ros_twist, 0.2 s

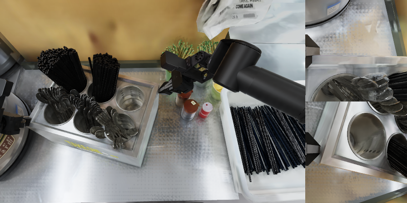R 515 18 199, -2 62 -79, 100 2 -2, 0. L 404 484 205, 41 -8 -91, -26 -97 -3, 0. Camera 155 62 864, 43 -1 -90, -1 -100 0

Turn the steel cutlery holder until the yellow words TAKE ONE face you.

right_twist: {linear: {x: 0.030, y: 0.016, z: 0.007}, angular: {x: 0.04, y: 0.00, z: 0.05}}
right_gripper: {position: 0.000}
left_twist: {linear: {x: -0.024, y: 0.002, z: 0.000}, angular: {x: 0.00, y: -0.03, z: 0.08}}
left_gripper: {position: 0.000}
